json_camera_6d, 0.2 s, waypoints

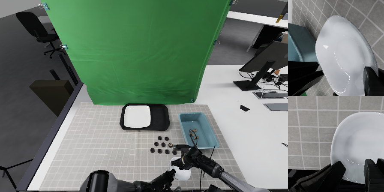R 217 409 697, -3 65 76, 100 1 3, 8. L 170 471 709, 64 17 75, -54 80 28, 3. Camera 923, -2 -69 -72
{"right": {"position": [0.217, 0.409, 0.697], "rotation": [-0.010, -0.762, 0.648, 1.000, 0.012, 0.028], "gripper": 0.008}, "left": {"position": [0.170, 0.471, 0.709], "rotation": [0.545, 0.583, -0.603, -0.536, 0.795, 0.284], "gripper": 0.003}}

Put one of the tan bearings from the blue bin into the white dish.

{"right": {"position": [0.217, 0.415, 0.706], "rotation": [-0.002, -0.734, 0.679, 1.000, -0.005, -0.002], "gripper": 0.008}, "left": {"position": [0.169, 0.471, 0.710], "rotation": [0.546, 0.581, -0.603, -0.535, 0.796, 0.282], "gripper": 0.000}}
